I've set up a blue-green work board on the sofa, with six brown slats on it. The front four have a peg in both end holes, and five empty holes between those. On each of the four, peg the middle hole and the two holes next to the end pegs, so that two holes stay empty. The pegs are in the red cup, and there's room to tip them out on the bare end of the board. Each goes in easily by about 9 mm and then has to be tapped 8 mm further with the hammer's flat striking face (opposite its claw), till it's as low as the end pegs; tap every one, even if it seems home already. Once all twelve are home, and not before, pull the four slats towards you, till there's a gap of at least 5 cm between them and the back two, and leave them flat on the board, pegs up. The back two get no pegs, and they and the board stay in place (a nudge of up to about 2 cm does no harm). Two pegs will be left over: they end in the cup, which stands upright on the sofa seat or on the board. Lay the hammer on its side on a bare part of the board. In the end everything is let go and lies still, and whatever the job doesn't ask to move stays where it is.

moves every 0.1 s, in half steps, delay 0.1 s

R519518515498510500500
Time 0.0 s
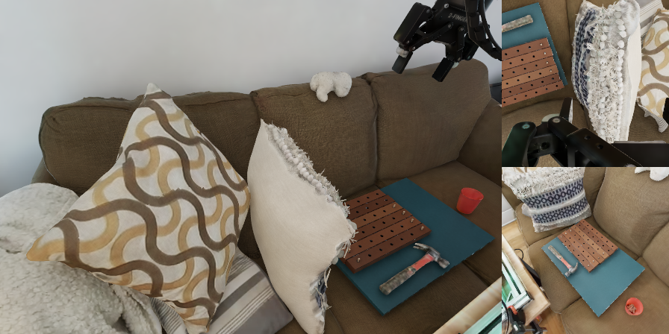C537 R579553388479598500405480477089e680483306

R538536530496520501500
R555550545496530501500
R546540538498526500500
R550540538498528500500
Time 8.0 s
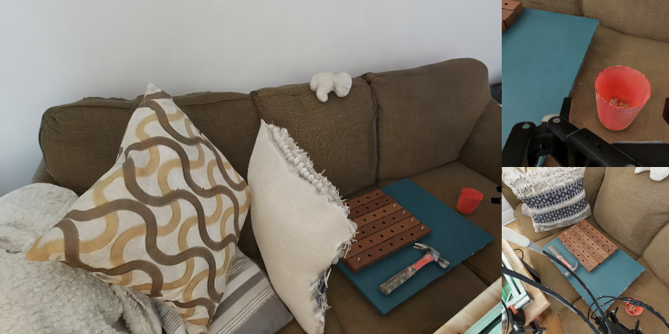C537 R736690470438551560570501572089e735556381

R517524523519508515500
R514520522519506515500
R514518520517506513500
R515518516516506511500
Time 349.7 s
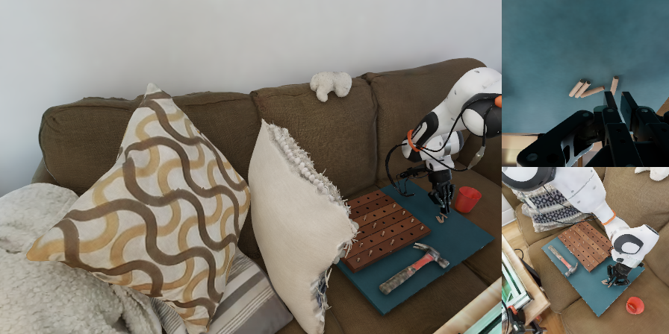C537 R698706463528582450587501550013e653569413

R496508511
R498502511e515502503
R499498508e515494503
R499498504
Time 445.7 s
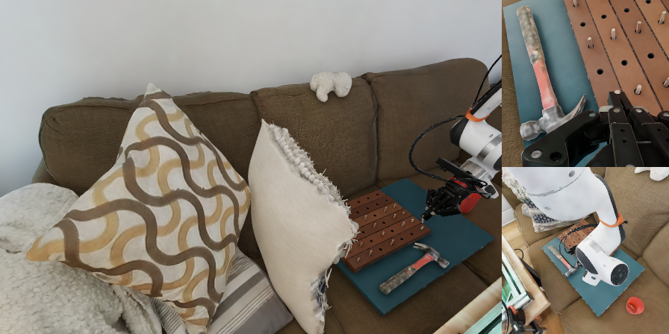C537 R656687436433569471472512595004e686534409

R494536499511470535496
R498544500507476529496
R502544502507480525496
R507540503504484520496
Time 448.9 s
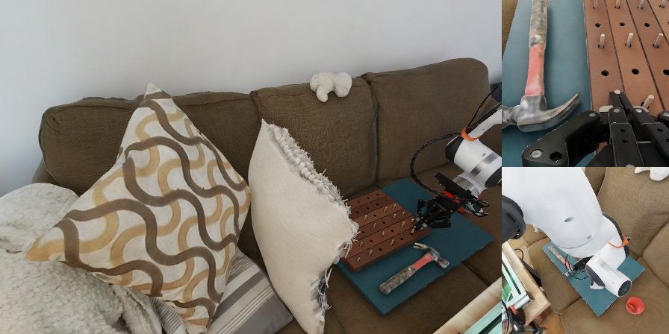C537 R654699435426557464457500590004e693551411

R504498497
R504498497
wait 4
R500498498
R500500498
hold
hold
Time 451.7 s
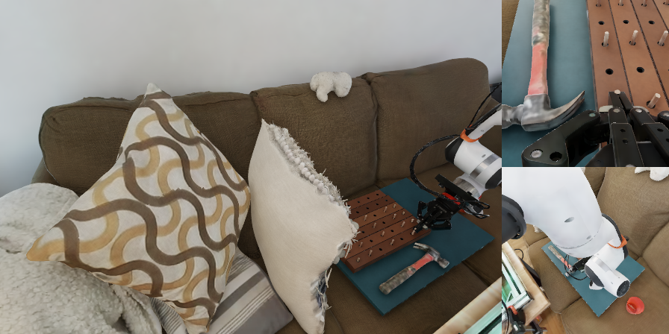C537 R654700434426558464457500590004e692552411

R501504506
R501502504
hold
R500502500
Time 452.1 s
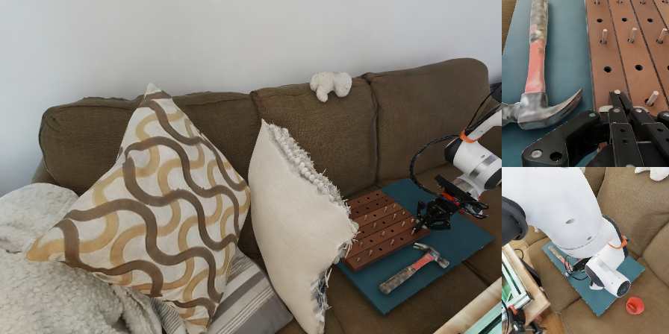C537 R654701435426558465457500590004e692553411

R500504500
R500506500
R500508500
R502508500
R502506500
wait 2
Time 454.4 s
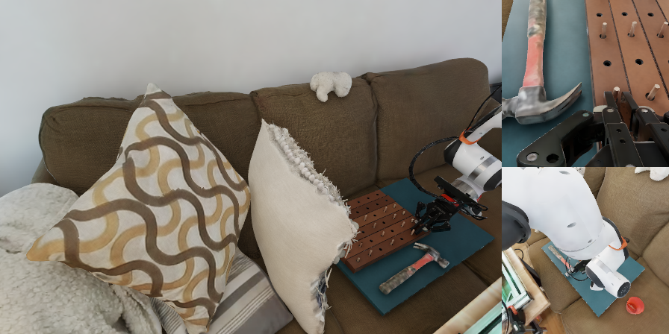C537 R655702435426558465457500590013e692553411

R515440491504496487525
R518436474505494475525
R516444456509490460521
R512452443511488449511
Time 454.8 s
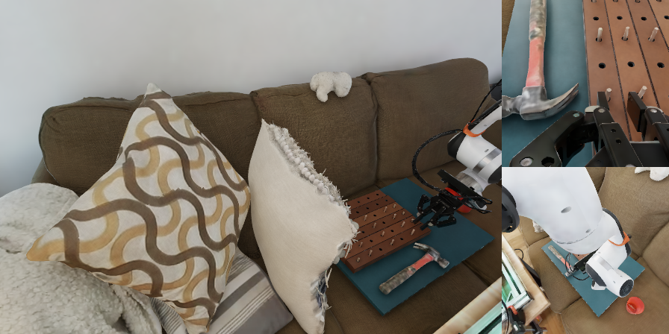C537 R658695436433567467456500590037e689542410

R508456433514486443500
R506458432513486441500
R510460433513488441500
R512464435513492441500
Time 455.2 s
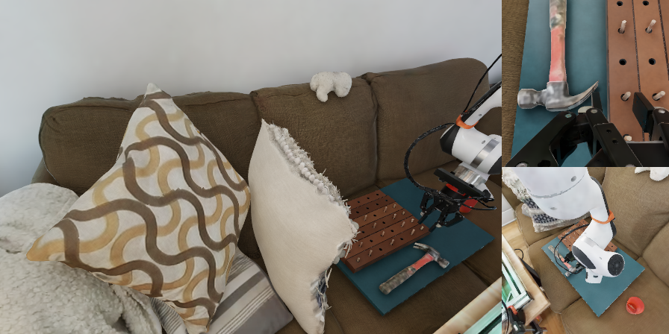C537 R659692429457584468449506586038e677529408

R517472438516492442500
R517480440516492442500
R516486444514494446500
R516488452514494453500
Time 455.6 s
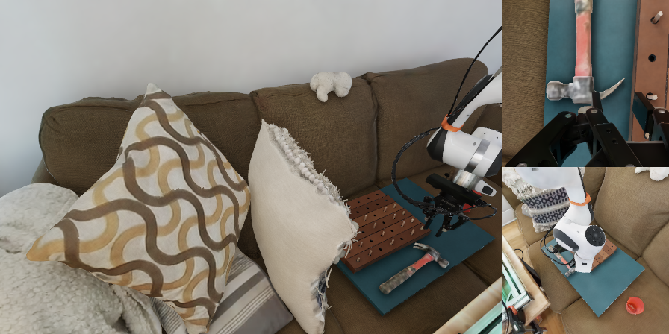C537 R661691422482595473447514583038e663522405

R513490463513496459500
R512490475511498472500
R513490481510500476500
R513490483510500478500
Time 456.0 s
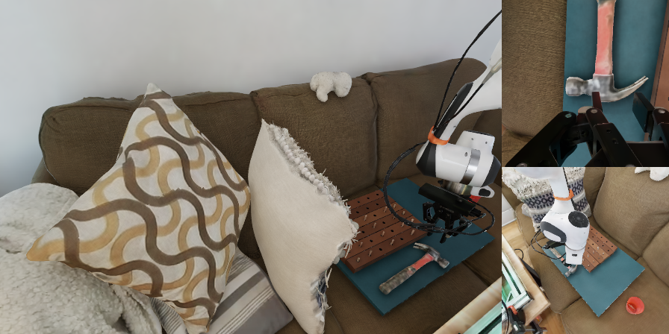C537 R662691418497597477446518582038e652521403

R515492481510500476500
R510494480509498474500
R507496480510498476500
R504498487507500482500
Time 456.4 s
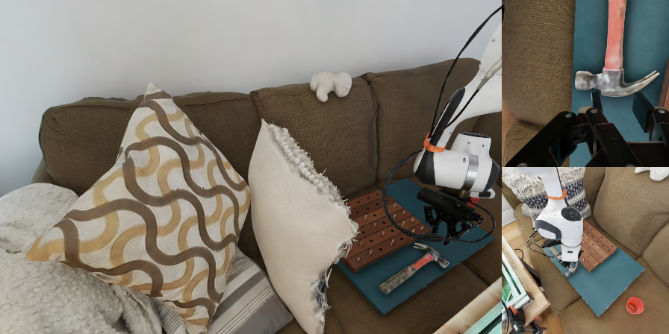C537 R663690416506598480447520582038e646521401

R504500491506502489500
R509502496505502493500
R512502498503502495500
R510502498503502495500
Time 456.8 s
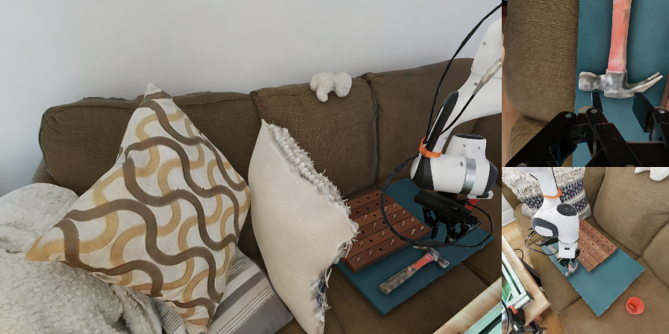C537 R663690415509598481447521582038e642521400

R506504497
R504504497
R502504498
R498502498
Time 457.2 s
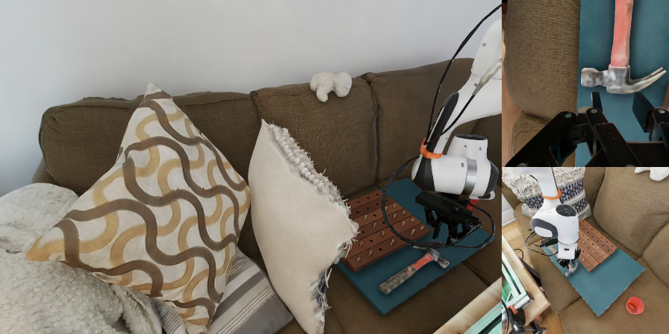C537 R664690415511598482448521583038e642522400

R496500499
R494500499
R496500501
hold
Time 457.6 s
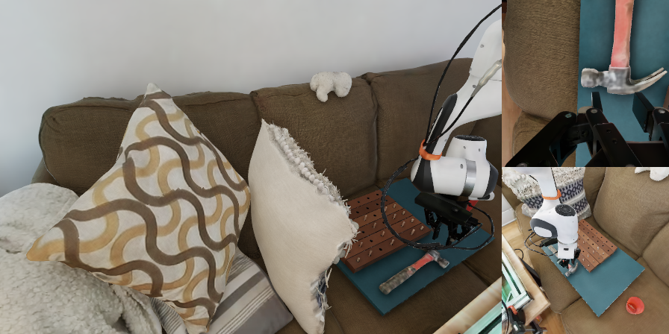C537 R664690415511598482448521583038e641522400

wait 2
R491514494
R479530488
R470544481
R466554480
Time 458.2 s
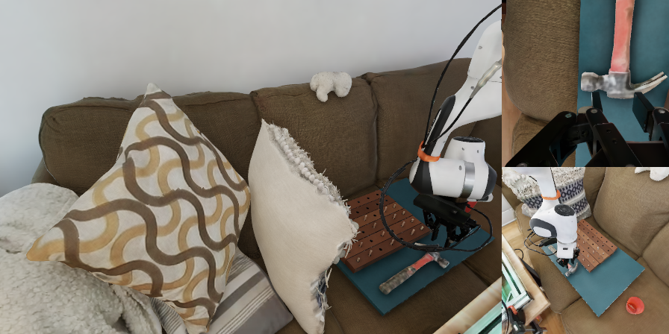C537 R662692413512598482448521583038e640524401

R466558484
R470558489500500502500
R475548497
R484544503
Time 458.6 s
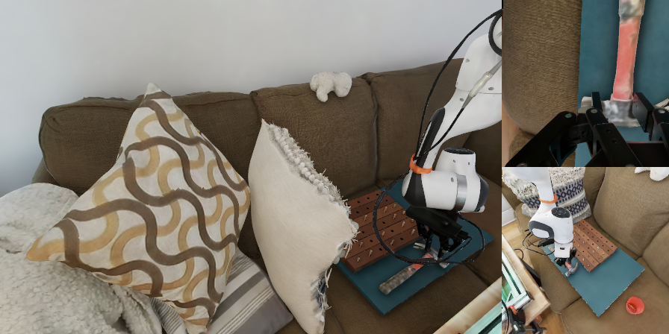C537 R657699409513598482447522582038e638530402

R492540510
R496532511
R496530513
R496528511
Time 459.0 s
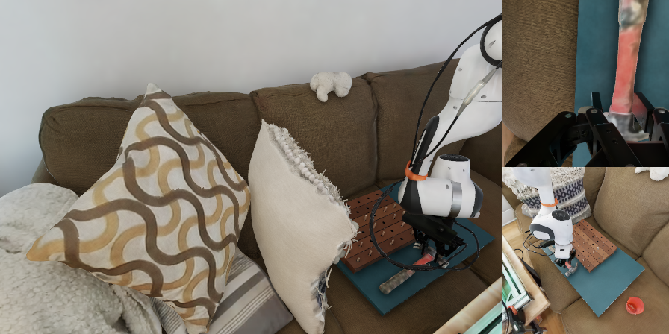C537 R657703408513598482447522582038e637534404

R494524511
R494524509
R494524509
R496524509
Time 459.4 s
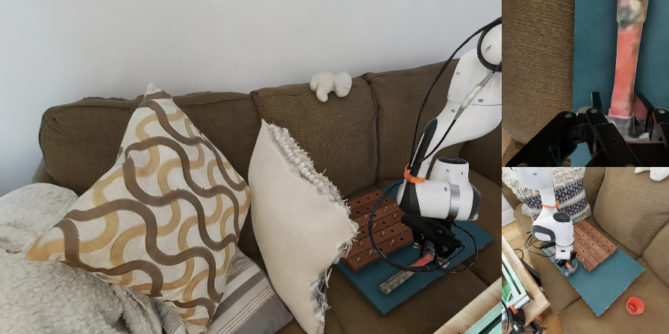C537 R657705409513598482447522582038e638536405

R496522509
R496520509
R496518509
R496514509
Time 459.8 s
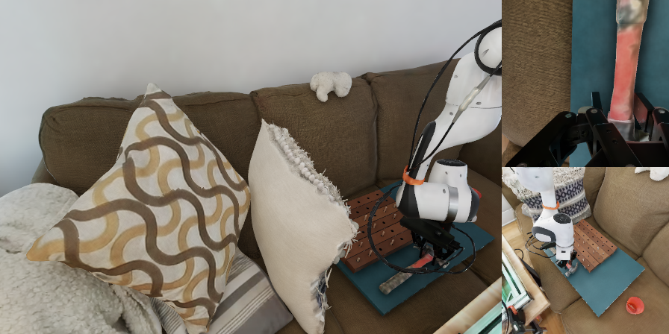C537 R657707409513598482448522582038e638538405

R496512509
R496510509
R496510509
R495508507
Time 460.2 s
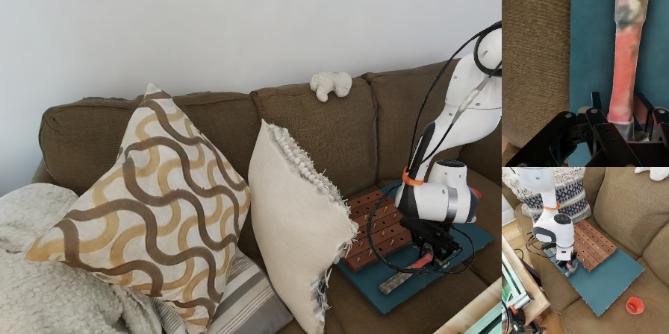C537 R656707409512598483448521583038e638538406

R499506506
R500504502
hold
hold
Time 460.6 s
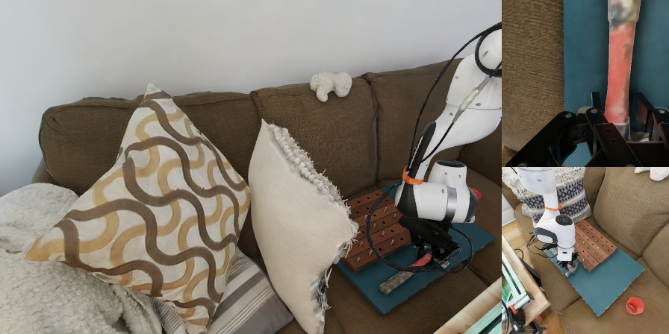C537 R656708410511598482448521583038e640539407

R500498500500496500463
R500498500500498500463
R500498500500500500466
R500498498500500500476
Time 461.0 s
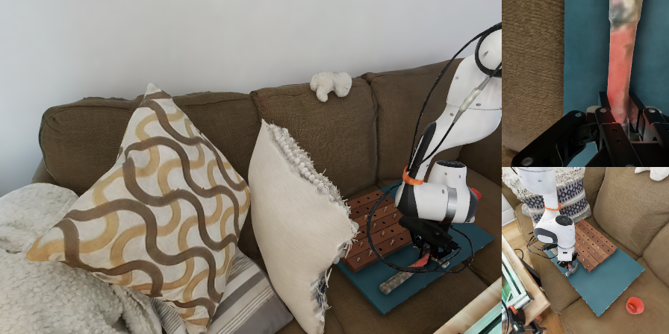C537 R656708410511598483447521582024e640538406

R500498498500500500476
R500498498500500500476
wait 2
R500466498
R500436498
R500414500501496504490
R498396502503494507490
R499402506506486519490
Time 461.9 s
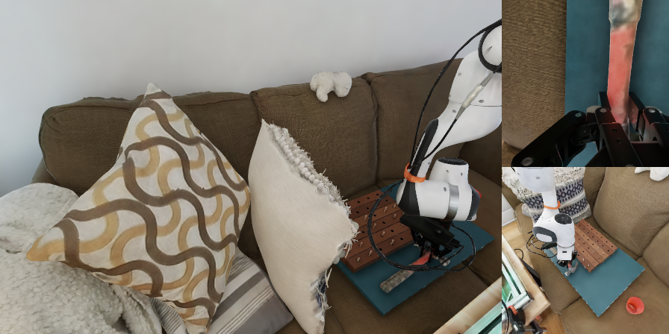C537 R655702411510598484445518581024e645534407

R499414506509480529490
R503430507511476539490
R510442510512474543490
R513450514514474542490
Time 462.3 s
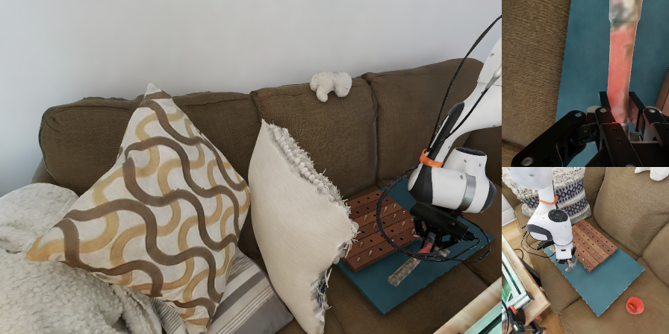C537 R654695413493599490432502574024e667528407

R509456515514472542490
R502460512514472542490
R495464507514470540490
R491470504514470540490
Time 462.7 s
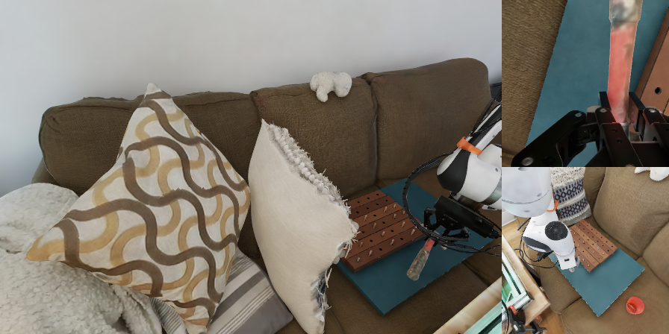C537 R656691417475597496425483564024e694527403

R488474500512468543490
R486476501512468543490
R486478503510468543490
R487480506510470545490
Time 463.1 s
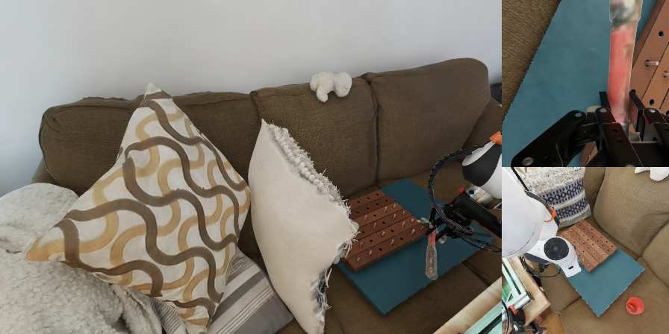C537 R655687418456590498421462549024e716530393

R486482511510468545490
R486484513512468544490
R484484513512468544490
R482484513511468547490
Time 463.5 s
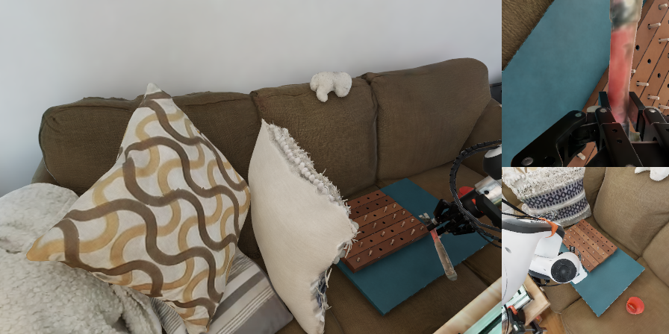C537 R655684420439579496425443533024e731536380

R482484513511468547490
R482484513511468547490e545570455
R480484514511468547490e535574467
R480484514511468547490
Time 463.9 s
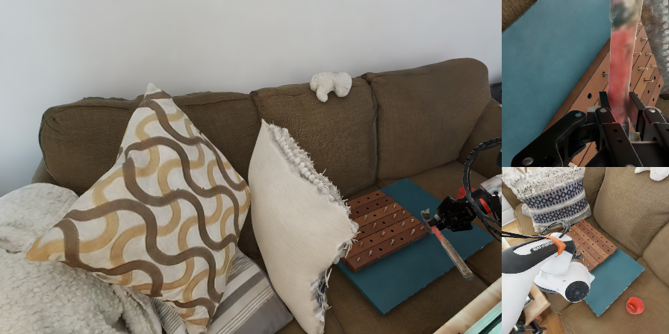C537 R656681422424565491435426516024e740545371

R478482514509468547490
R478482514509468549490
R480484512509466549490
R481500508509466549490
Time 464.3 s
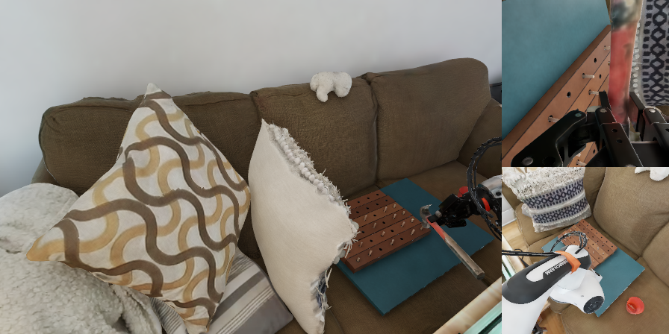C537 R655679425415549482450413500024e743555368

R482514501509468547490
R481518497505476538490
R481520495500484524490e476556537
R480518493497488515490e475528541
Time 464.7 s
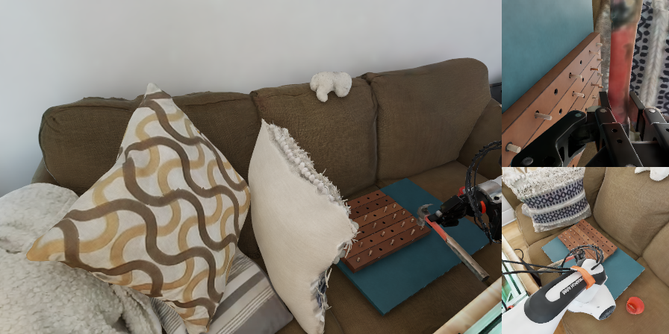C537 R655681426409535476467406490024e743565369

R482510489494488509490
R485504486493490507490
R487500486491490506490
R487498484491492506490e479488541
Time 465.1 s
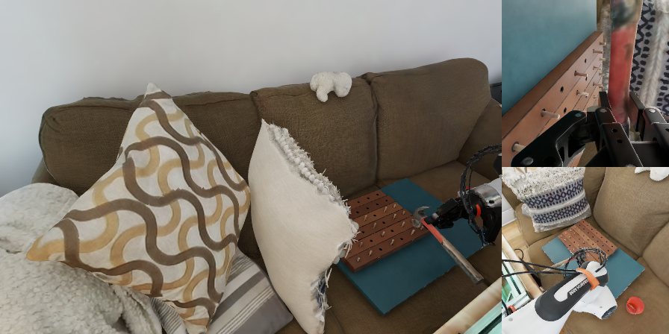C537 R654684427410535475468406487024e741569371

R487498482491494508490e479486541
R488498482491494506490
R490496481491492506490
R493494483491492504490
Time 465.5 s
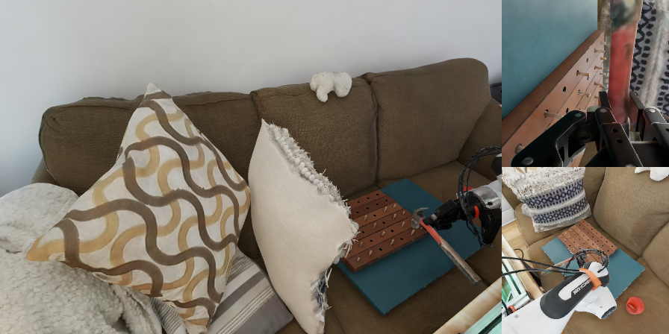C537 R653686427409533475469406488024e740569373

R493492483491492504490
R490490481491492504490
R490490481491492506490e477476541
R490490479491492506490e477474543
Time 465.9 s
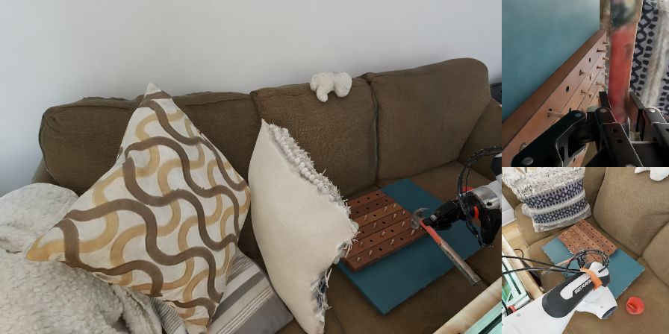C537 R654686427409533476469406488024e739569374

R492490479491492504490
R494486479490490502490
R497486484492492501490
R500488490496494501490
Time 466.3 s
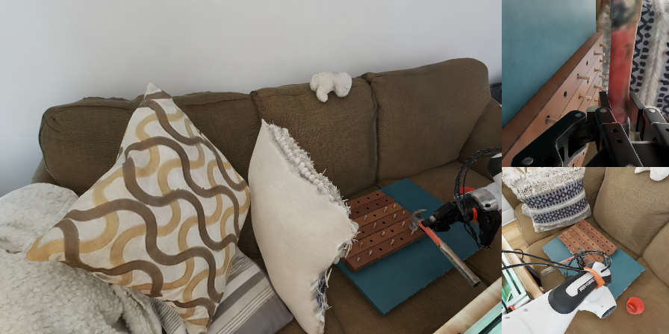C537 R652686426409531473471405490024e738568377

R503492493
R503498493
R501500494
R497502494
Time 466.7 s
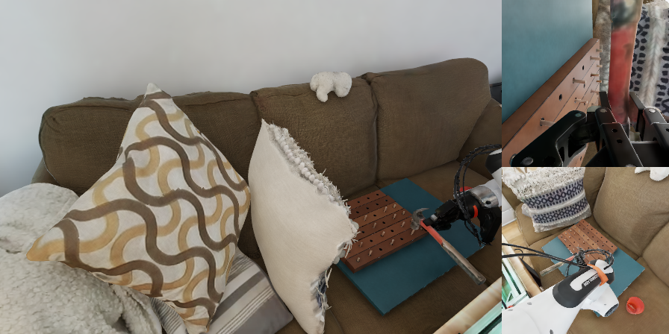C537 R653685425410531470470405490024e736565379

R495502497
R494500499
R494498501
R494498501
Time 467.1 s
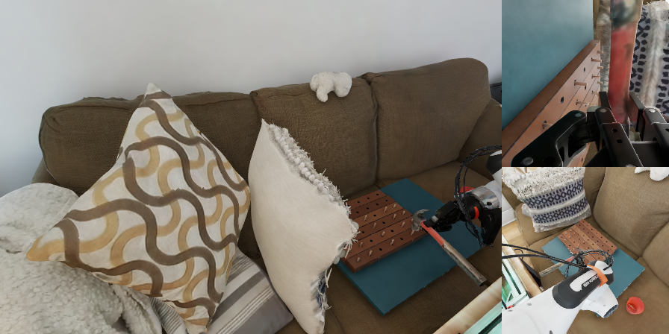C537 R653685424410531470470405490024e737565379

R494498503
R496500503
R497500505
R497500505
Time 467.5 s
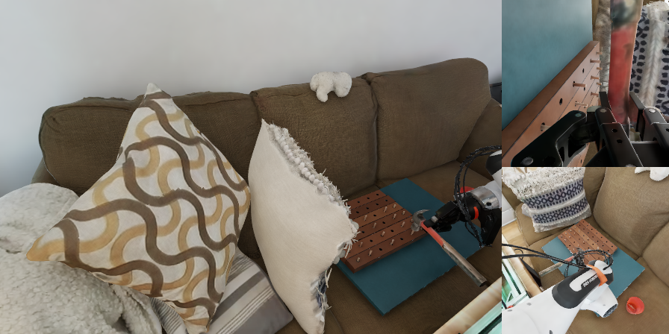C537 R653685424410531470471405490024e737566379

R497500507
R497500507
R497500505
R499502504
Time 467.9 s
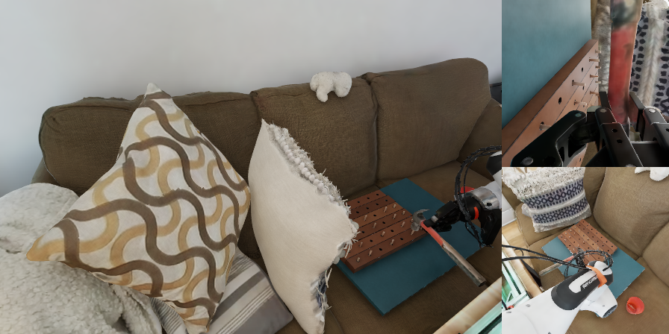C537 R653685425409530471472405490024e737566379

hold
hold
R500504502
hold
hold
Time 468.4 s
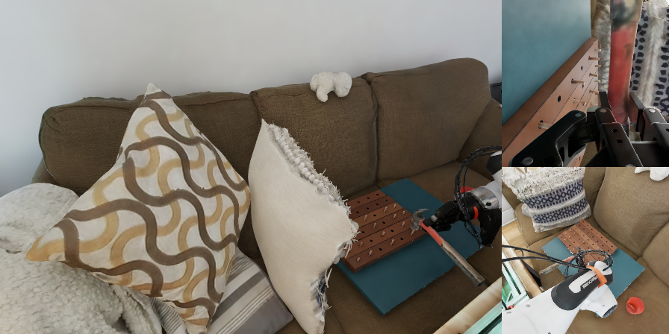C537 R652685425409530472471405490024e737567378

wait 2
R513528502
R523556504
R536582506
R533582500e467552533
R522522496497496496490e479496530
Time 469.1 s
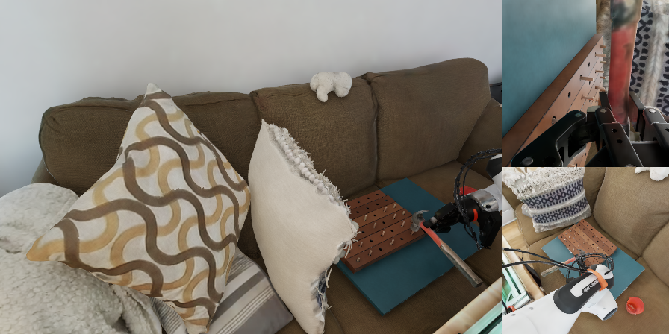C537 R654688426408527473474404490024e737569379

R515472495499496492490
R499466492498494490490
R481464487498494490490
R481476485497494493490
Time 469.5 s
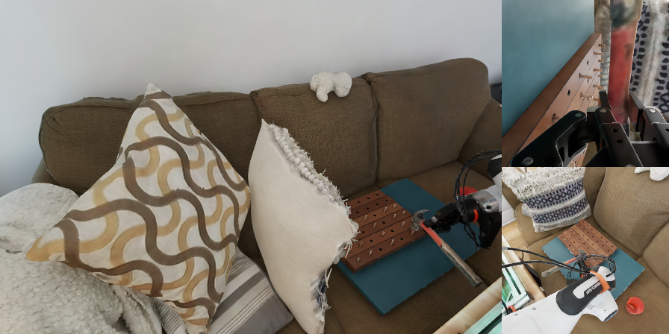C537 R653686427408529473473404489024e736569379

R489490486497494493490
R508524490497496493490e479488530
R526552495497498494490e474512533
R538578497497498494490
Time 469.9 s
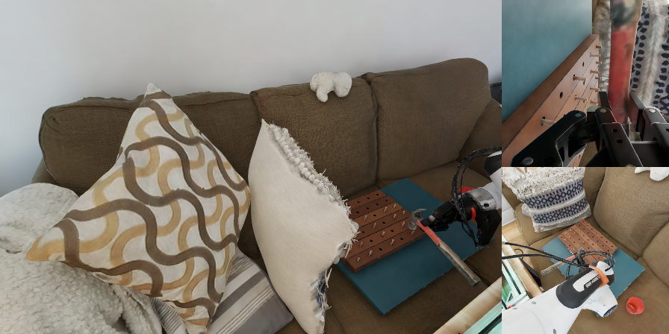C537 R653688426409530472472405490024e735568381

R535572500
R523512502
R516464501499498492490
R502460498499498492490e490432522
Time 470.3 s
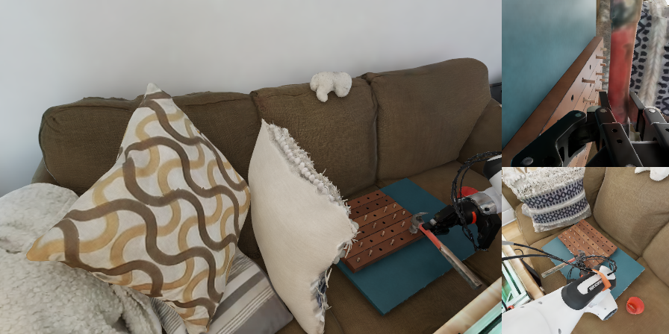C537 R654689426408528472474404490024e734568382

R484458493499498492490e488432523
R486472488497496493490
R493488485499494494490
R512522490499496494490
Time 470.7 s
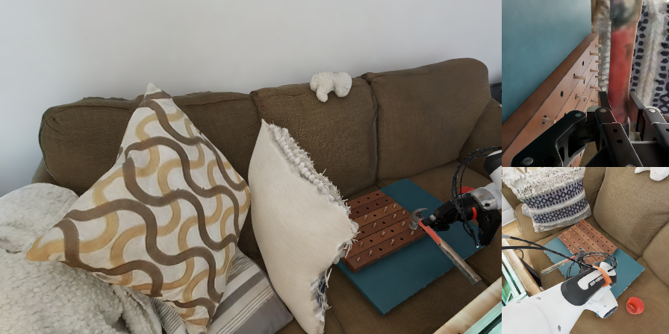C537 R652685426408529472473404490024e734565383

R529552495499498494490
R540578499
R535574502
R518510501e480494524
